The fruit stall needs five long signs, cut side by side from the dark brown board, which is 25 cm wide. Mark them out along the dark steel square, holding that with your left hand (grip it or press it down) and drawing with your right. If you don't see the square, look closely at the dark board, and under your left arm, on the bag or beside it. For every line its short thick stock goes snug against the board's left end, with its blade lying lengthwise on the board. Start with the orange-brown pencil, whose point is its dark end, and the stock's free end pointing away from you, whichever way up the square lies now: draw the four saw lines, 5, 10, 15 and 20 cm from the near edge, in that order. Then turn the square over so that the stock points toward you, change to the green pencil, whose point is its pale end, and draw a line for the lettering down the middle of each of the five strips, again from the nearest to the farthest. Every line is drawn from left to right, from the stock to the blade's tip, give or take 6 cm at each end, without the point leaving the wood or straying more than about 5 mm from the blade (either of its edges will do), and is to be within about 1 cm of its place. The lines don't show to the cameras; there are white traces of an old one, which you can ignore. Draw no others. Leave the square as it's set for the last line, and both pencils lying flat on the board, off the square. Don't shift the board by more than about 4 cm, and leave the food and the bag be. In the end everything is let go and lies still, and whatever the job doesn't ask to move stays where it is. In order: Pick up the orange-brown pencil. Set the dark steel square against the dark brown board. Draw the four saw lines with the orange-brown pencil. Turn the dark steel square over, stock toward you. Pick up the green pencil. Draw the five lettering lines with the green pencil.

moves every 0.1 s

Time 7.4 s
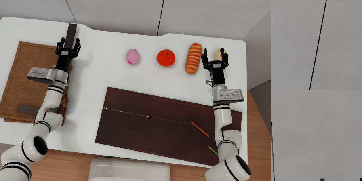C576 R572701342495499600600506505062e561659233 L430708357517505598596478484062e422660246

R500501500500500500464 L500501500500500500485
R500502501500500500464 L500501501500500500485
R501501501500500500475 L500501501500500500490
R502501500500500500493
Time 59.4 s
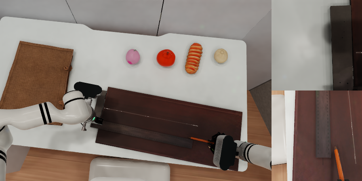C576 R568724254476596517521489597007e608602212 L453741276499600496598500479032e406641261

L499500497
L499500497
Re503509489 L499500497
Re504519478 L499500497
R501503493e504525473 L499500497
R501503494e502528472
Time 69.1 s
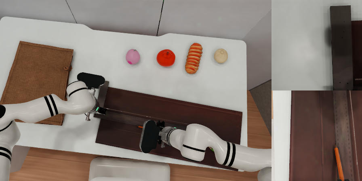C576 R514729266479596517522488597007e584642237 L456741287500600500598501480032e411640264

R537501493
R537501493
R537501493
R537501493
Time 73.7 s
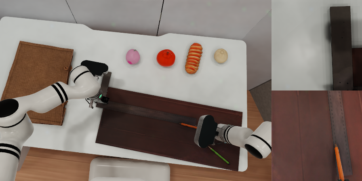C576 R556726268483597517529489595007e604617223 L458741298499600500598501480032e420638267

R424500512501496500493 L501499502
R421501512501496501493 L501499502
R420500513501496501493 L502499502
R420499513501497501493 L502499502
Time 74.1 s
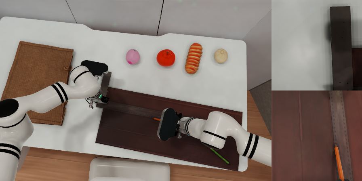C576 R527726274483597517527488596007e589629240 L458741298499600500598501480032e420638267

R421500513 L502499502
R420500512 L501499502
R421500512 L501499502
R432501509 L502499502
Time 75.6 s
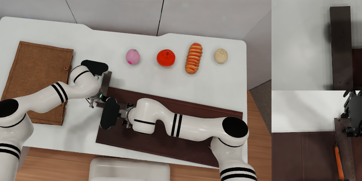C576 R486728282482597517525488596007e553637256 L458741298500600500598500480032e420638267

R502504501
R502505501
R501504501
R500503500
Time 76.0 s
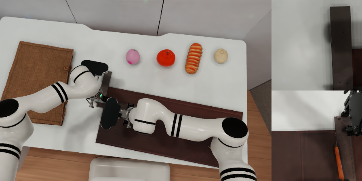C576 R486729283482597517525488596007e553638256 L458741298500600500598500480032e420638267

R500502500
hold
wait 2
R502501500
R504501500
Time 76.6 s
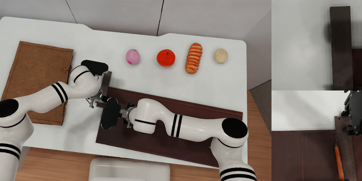C576 R486730283482597517525488596007e554638256 L458741298500600500598500480032e420638267

R511501499
R517501498
R526501497
R531500497
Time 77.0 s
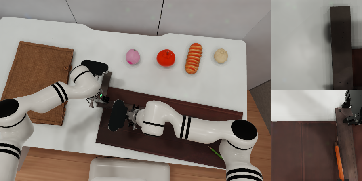C576 R493730281481597517525488596007e560638254 L458741298500600500598500480032e420638267

R535500497
R537500497
R537500496
R537500496
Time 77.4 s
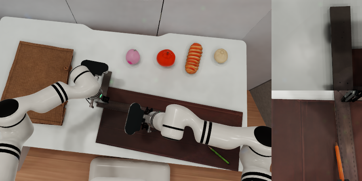C576 R506730278481597517525488596007e572637250 L458741298500600500598500480032e420638267

R537500496
R538500496
R538500496
R537500495
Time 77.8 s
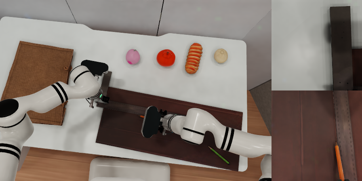C576 R519730276481597517524488596007e584634244 L458741298500600500598500480032e420638267

R537500495
R537500494
R538500494
R538500494
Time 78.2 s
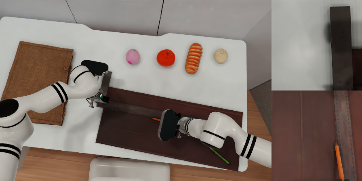C576 R532731274481597517524488596007e593630236 L458741298500600500598500480032e420638267

R538500494
R537500493
R537500493
R537500494
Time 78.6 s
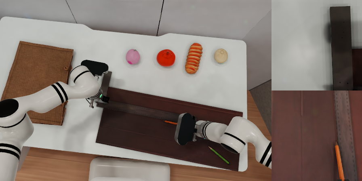C576 R545731271481597517524488596007e600624228 L458741298500600500598500480032e420638267

R538501495
R538501494
R538500494
R538500494
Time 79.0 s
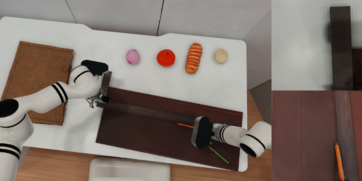C576 R559731268481597517523487596007e605618222 L458741298500600500598500480032e420638267

R538500494e508490482
R537500493e507492482
R533498494
R529496495
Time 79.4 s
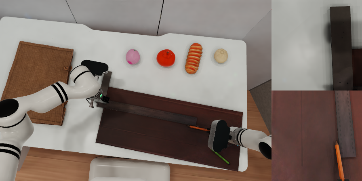C576 R571731266481597517524488596007e607615216 L458741298500600500598500480032e420638267

R519492500499501500493 L499498500
R511490502 L498497500
R504491511497499500493 L498497503501499500490
R502494517496498500493 L498498505
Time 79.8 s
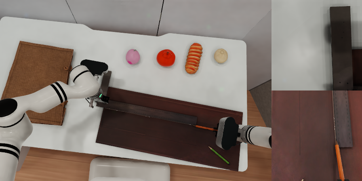C576 R576728267481597514523491597007e607613217 L458740299500600500598500481032e419638267

R498495525496498501493 L500501506
R497497524495497501493 L502503505
R497498524495497502493 L504502502
R496498523495497502493 L503501500
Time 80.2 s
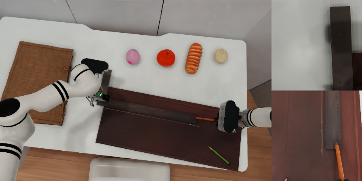C576 R577728276480598507519497598007e603617226 L458741300499600501598501481032e421638267

R496499517496498501493
R494498512
R496499505
R498499502
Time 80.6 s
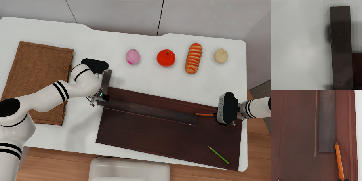C576 R576728280480598504518500598007e600619231 L459741300499600501598501481032e421638267

R498499500
R498498500
R498498500
R498498500
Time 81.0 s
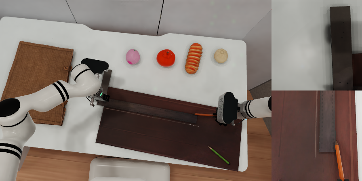C576 R576728280479598504518500598007e600619231 L459741300500600501598501481032e421638267

hold
hold
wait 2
R491500502
R482501504
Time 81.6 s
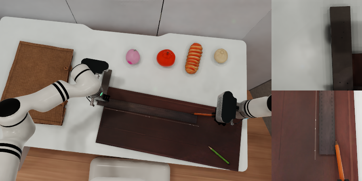C576 R574727281479598504519500598007e599619233 L459741300500600501598501481032e421638267

R462502509
R446502512
R430500515
R426500514500497500493
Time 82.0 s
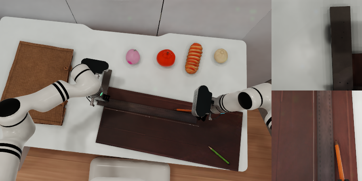C576 R557728285480598504520501598007e594620240 L459741300500600501598501481032e421638267

R423500514501497500493
R422501513501497500493
R422501511501496501493
R423501512500497501493
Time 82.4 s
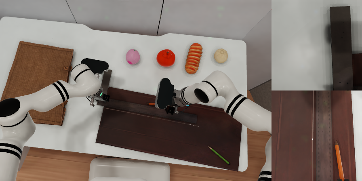C576 R524728292479598504519500598007e576623254 L459741300500600501598501481032e421638267

R424502510
R423502510
R433503507
R444504504
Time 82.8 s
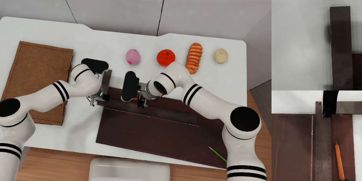C576 R499728298479598504519500598007e555625261 L459741300500600501598501481032e421638267

R467505501
R482505499
R496504499
R498502499
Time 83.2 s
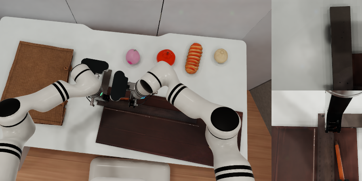C576 R491729298479598503518500598007e545627261 L459741300500600501598501481032e421638267

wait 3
R501502500
R501503500
R501504500
R501506500
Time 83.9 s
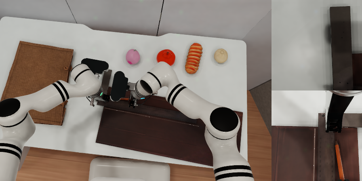C576 R490730298479598503518501598007e545628261 L459741300500600501598501481032e421638267

R501505500
R501504500
R501502500
hold
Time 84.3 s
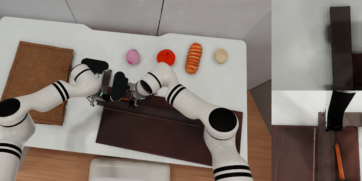C576 R491731298479598503518501598007e545628261 L459741300500600501598501481032e421638267

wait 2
R502501500
R504501499
R512501498
R520501497
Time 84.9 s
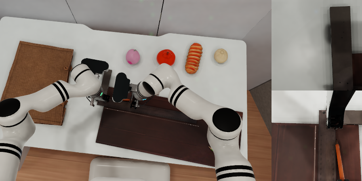C576 R493732297479598503517501598007e548628261 L459741300500600501598500481032e421638267

R530501496
R534501496
R538501496
R538500496
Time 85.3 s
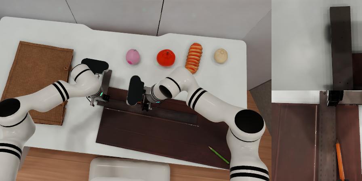C576 R505732295479598503517501599007e560628259 L459741300500600501598500481032e421638267

R538500496
R538500496
R538500496
R538500495
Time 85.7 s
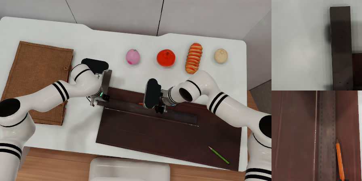C576 R519732292479598503517501599007e571626255 L459741300500600501598500481032e421638267

R538500495
R537500495
R537500495
R536500495
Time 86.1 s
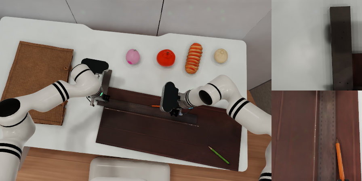C576 R533733290479598503517500599007e581625250 L459741300500600501598500481032e421638267

R536500495
R536500495
R536499494
R536499494
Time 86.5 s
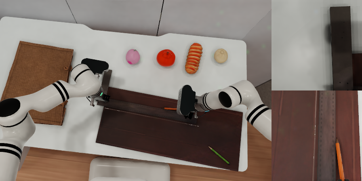C576 R547733287479598503516500599007e589624244 L459741300500600501598500481032e421638267

R536500494
R537500494
R538500494
R538500494
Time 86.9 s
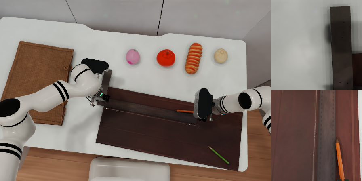C576 R560733285479598503516500599007e594624238 L459741300500600501598500481032e421638267

R537501493
R537500493
R535499494
R534499494
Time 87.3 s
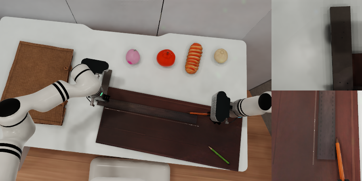C576 R574733282479598503516500599007e597623234 L459741300500600501598500481032e421638267

R525495496
R517492497
R507491500
R504492500
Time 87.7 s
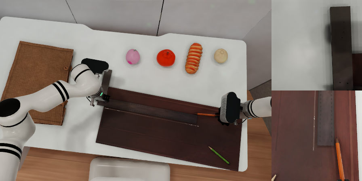C576 R580731281479598503518501598007e599622232 L459741300500600501598500481032e421638267

R500495501
R500497501
R499498501
hold
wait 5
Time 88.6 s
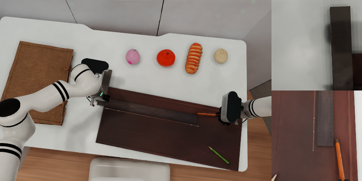C576 R580730281479598503518501598007e599621232 L459741300500600501598500481032e421638267

hold
R501496499
R501492499
R505491492502508502493 L499497500
R509492484504514504493 L499494500
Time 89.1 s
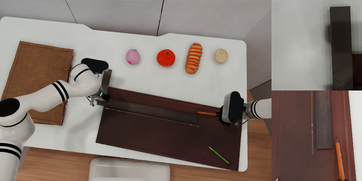C576 R579727281477597506522499598007e601619229 L459741300500600501598500481032e421638267

R520500470506523506493 L499489498
R525506463507530508493 L499486496
R529512455507533509493 L506489488
R528513455507535510493 L513494480
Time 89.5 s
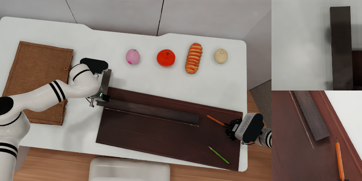C576 R587727268472591530561493579007e607618201 L460736298500600501598501482032e418636268

R526515452506535511493 L518501474
R524515451506535511493 L518506474499502500490
R519518454506533511493 L512511481
R515520458505530510493 L507512489
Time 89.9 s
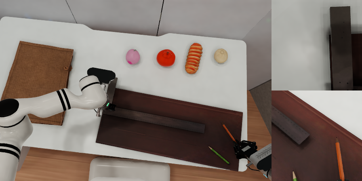C576 R596732253479583551590496544007e601624176 L465738290500600501598500481032e420638267

R509523471503520508494 L502509495
R503524482501512505494 L501506497
R499518494500506503494 L500503499500501500514
R498514498 L500501498500501500506
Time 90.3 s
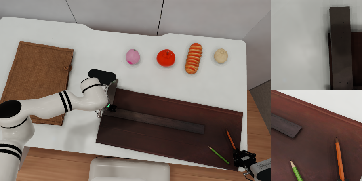C576 R598739247482581556595500530007e594632168 L466740289500600501598500481033e420639266

R499508500 L500497499500500500507
R499505499 L499494499
R500502499500500500514 L500491510502500500508
R500500499500500500510 L503488520504501500508
